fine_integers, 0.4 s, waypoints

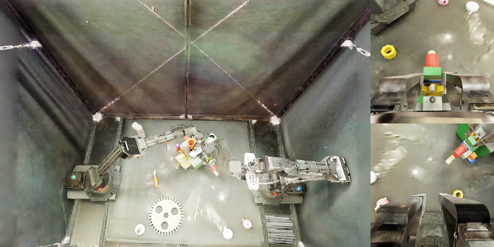R -2 -255 275, 0 29 -96, 100 0 0, 17. L 107 -131 129, -55 -47 -69, -66 75 1, 23. Camera -223 0 1250, 44 0 -90, 2 -100 1
-210,-25498,27476,-20663,-20633,-3064,1665,10701,-13081,12877,8343,-21992,3418,2317

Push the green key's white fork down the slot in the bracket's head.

-208,-25466,27514,-20620,-20654,-3035,1730,10701,-13081,12877,8423,-22058,3309,3584
